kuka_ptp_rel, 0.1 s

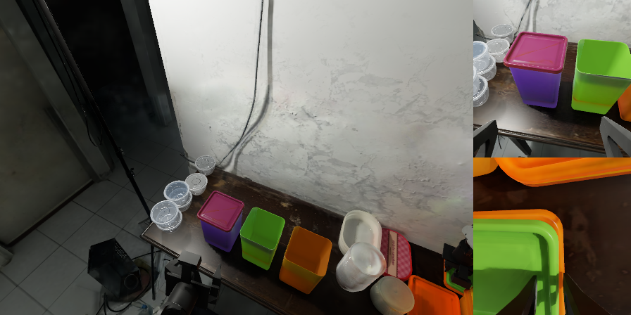R joints -48 -54 94 33 55 48 19, 475 -713 22, -10 -13 -99, 60 79 -16, 23. L joints 37 67 -94 -131 58 -8 -54, 395 148 283, 86 -25 -43, -29 -96 -1, 89. Torso joints -57. Base. Camera 156 60 902, 71 0 -70, 0 -100 0

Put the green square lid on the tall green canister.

R: PTP_REL {A1 0.04, A2 -0.14, A3 -0.05, A4 0.28, A5 -0.09, A6 -0.11, A7 0.24}
R: GRIP(12.4)
L: GRIP(90.0)
